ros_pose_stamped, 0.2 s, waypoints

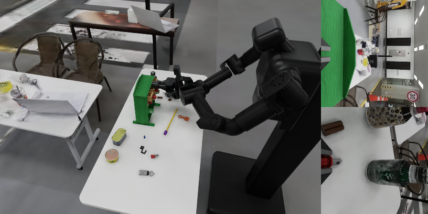R 571 -251 18, 82 -32 -47, -36 -93 1, 20. L 613 -31 261, 99 5 -11, 5 -100 1, 9. Camera 330 950 1042, 17 -70 -69, -97 -24 0
right_pose: {position: {x: 0.5712, y: -0.2512, z: 0.0184}, orientation: {x: 0.844, y: -0.155, z: 0.504, w: 0.096}}
right_gripper: {position: 0.0197}
left_pose: {position: {x: 0.6129, y: -0.0306, z: 0.2615}, orientation: {x: -0.746, y: -0.020, z: -0.665, w: 0.012}}
left_gripper: {position: 0.0094}

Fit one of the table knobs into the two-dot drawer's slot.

right_gripper: {position: 0.0000}
left_pose: {position: {x: 0.6137, y: -0.0302, z: 0.2589}, orientation: {x: -0.746, y: -0.018, z: -0.666, w: 0.016}}
left_gripper: {position: 0.0000}
